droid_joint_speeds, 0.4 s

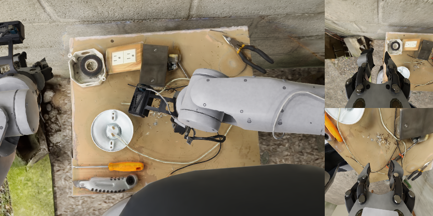R joints -13 -66 -12 -97 -21 10 65, 331 -9 100, 5 15 -99, 94 -33 0, 51. L joints 80 -50 -75 -116 55 31 -66, 440 307 186, 58 5 -82, 9 -100 0, 27. Camera 192 38 1065, 16 -1 -99, -4 -100 0

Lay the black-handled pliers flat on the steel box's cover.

[0.03, 0.23, 0.03, 0.06, 0.02, -0.17, -0.10, 0.57, 0.00, 0.00, 0.00, 0.00, 0.00, 0.00, 0.00, 0.78]
